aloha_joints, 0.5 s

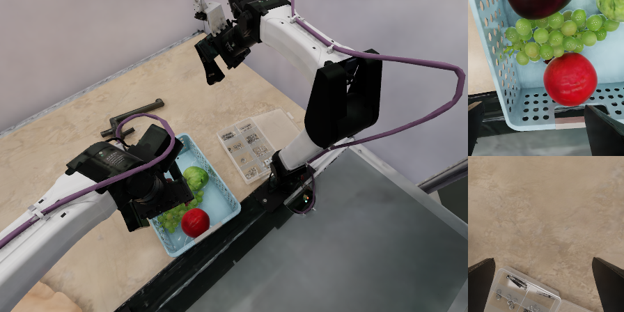R joints -15 76 70 -45 -23 -21, 332 -336 205, 65 23 -72, 26 -96 -6, 89. L joints -70 96 84 -69 -13 -56, 120 8 144, 25 -6 -97, -21 -98 1, 89. Camera -105 -5 689, 36 -32 -88, -66 -75 0
[-1.216, 1.682, 1.471, -1.210, -0.221, -0.985, 1.00, -0.256, 1.320, 1.215, -0.783, -0.406, -0.362, 1.00]

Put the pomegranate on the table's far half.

[-1.351, 1.880, 1.688, -1.320, -0.254, -1.226, 1.00, -0.256, 1.320, 1.215, -0.783, -0.406, -0.362, 1.00]
